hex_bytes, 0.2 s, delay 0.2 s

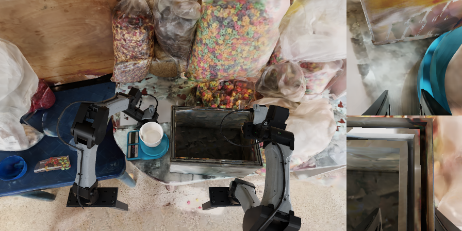R 340 759 351, -1 84 54, 100 1 0, 47. L -67 917 427, 76 59 -27, -27 -9 -96, 29. Camera 943, 2 88 47, 100 -2 0

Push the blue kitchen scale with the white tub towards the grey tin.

8008008008008008008687FC89381883480C7FAB19
